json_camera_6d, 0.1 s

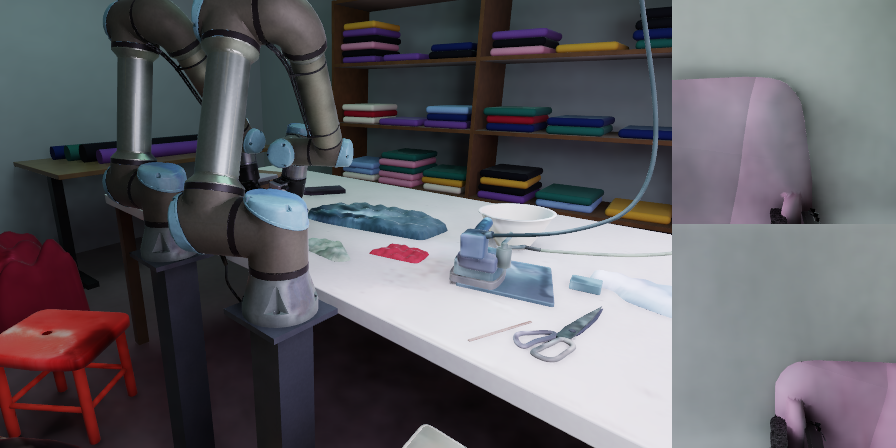R -155 8 1404, -17 90 39, -80 -36 48, 10. L -278 -36 1536, 17 97 15, -73 2 68, 9. Camera 432, 0 -96 -29
{"right": {"position": [-0.155, 0.008, 1.404], "rotation": [-0.574, 0.236, -0.784, -0.801, -0.359, 0.479], "gripper": 0.010}, "left": {"position": [-0.278, -0.036, 1.536], "rotation": [-0.661, 0.225, -0.716, -0.732, 0.017, 0.681], "gripper": 0.009}}

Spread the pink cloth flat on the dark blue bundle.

{"right": {"position": [-0.156, 0.006, 1.403], "rotation": [-0.576, 0.236, -0.783, -0.800, -0.360, 0.480], "gripper": 0.000}, "left": {"position": [-0.278, -0.038, 1.535], "rotation": [-0.661, 0.225, -0.716, -0.732, 0.017, 0.681], "gripper": 0.000}}
